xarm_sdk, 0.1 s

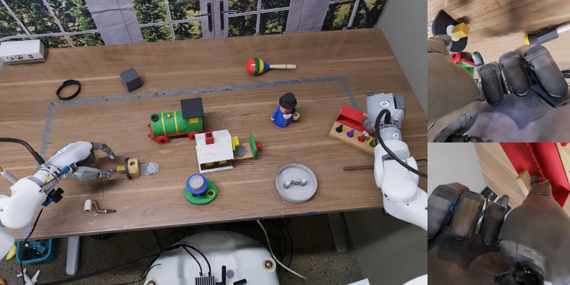R 515 -547 98, 37 -42 -83, -74 40 -54, 44, tips -49 -142 228, -45 -198 228, -17 -148 123, 4 -150 118, 19 -160 112. L 495 229 58, 1 -50 -86, 100 8 -3, 36, tips -71 137 224, -70 183 225, -34 144 125, -13 145 122, 3 153 113. Camera 44 12 879, 50 -9 -86, -17 -98 0
right.set_servo_cartesian([515.3, -547.2, 97.6, -147.1, -9.2, -124.3])
right.set_gripper_position(396)
right.move_thumb(-49.1, -142.0, 227.7)
right.move_index(-45.5, -197.7, 228.4)
right.move_middle(-16.6, -148.5, 122.8)
right.move_ring(3.8, -149.8, 117.7)
right.move_little(19.0, -160.1, 111.8)
left.set_servo_cartesian([494.6, 229.0, 58.4, -177.8, 30.1, 95.8])
left.set_gripper_position(326)
left.move_thumb(-70.6, 136.7, 224.3)
left.move_index(-70.1, 183.3, 224.7)
left.move_middle(-34.4, 144.1, 124.5)
left.move_ring(-12.7, 144.9, 121.9)
left.move_little(3.4, 152.6, 113.4)

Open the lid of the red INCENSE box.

right.set_servo_cartesian([530.5, -559.5, 93.4, -149.7, -9.0, -123.9])
right.set_gripper_position(394)
right.move_thumb(-49.3, -141.8, 227.7)
right.move_index(-45.6, -198.0, 228.5)
left.set_servo_cartesian([494.8, 229.1, 58.3, -177.8, 30.1, 95.7])
left.set_gripper_position(343)
left.move_thumb(-70.5, 136.9, 224.3)
left.move_index(-70.0, 183.0, 224.6)
left.move_little(3.4, 152.7, 113.3)
